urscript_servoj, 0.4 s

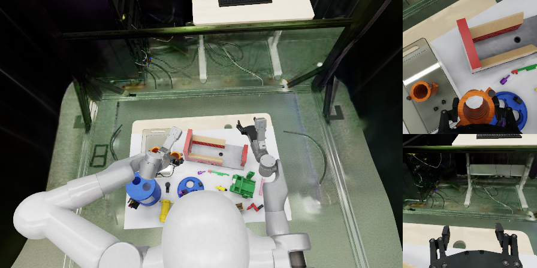R joints -1 10 0 -103 9 27 6, 565 -222 224, 95 13 -27, 14 -99 1, 70. L joints -88 55 105 -120 -117 34 43, 415 121 209, 44 -24 -86, -48 -88 0, 53. Camera 30 4 1229, 43 -1 -90, -6 -100 -2
servoj([-0.0203, 0.1665, 0.0078, -1.7988, 0.1521, 0.4736, 0.1097]) # right
rq_move(0) # right
servoj([-1.5322, 0.9685, 1.8394, -2.0967, -2.0435, 0.5882, 0.7469]) # left
rq_move(65) # left

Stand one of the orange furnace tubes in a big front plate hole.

servoj([-1.2664, 0.8062, 1.8788, -2.2056, -1.9731, 0.2615, 1.0501]) # left
rq_move(214) # left
